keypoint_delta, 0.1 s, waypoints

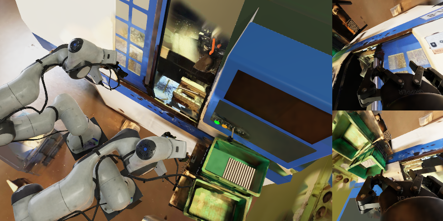R 68 1021 280, 40 88 27, -58 2 82, 88. L -239 1022 708, 39 89 26, -58 2 82, 88. Camera 1417, 0 91 41, 100 0 0

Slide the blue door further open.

L510495495521499471479501529
